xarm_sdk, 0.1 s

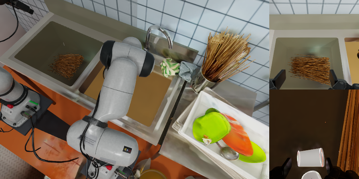R 457 -75 30, -17 -1 -98, -98 -2 17, 75. L 348 360 651, 48 -2 -88, -1 -100 2, 90. Camera -29 -447 1208, 39 21 -90, 47 -88 0
right.set_servo_cartesian([457.3, -75.0, 30.3, 170.0, -0.3, -88.9])
right.set_gripper_position(709)
left.set_servo_cartesian([348.3, 360.4, 651.4, 178.8, -28.6, 0.2])
left.set_gripper_position(850)

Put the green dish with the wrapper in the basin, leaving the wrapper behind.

right.set_servo_cartesian([462.4, -83.8, 97.8, 170.0, 0.2, -90.7])
right.set_gripper_position(711)
